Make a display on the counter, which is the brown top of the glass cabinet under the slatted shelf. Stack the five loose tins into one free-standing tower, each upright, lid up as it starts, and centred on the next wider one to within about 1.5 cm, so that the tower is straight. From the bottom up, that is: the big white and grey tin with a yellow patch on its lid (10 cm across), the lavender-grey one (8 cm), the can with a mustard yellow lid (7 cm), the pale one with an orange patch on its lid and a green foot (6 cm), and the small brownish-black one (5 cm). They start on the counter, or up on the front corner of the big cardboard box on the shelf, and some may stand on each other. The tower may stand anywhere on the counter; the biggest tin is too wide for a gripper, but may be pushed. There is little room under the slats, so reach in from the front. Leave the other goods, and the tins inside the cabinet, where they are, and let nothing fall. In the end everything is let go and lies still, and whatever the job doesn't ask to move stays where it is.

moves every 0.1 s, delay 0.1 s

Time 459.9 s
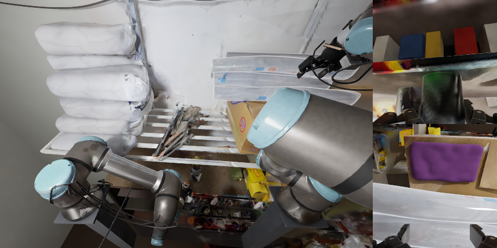C540 R636565407502588548400501503087 L499799403527541587404500529062

L500500500500500500460
L500500500500500500460
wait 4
L500494500
L500488500
L500482500
L501483500
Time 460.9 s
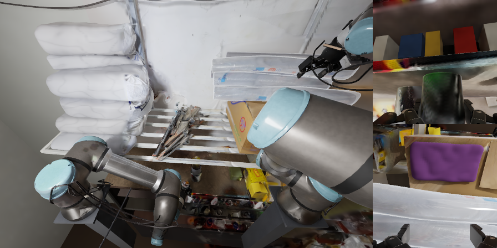C540 R636565407502588548400501503087 L499798403527541587404500529062

L501487500
L501492500
L501496500
L501498500
hold
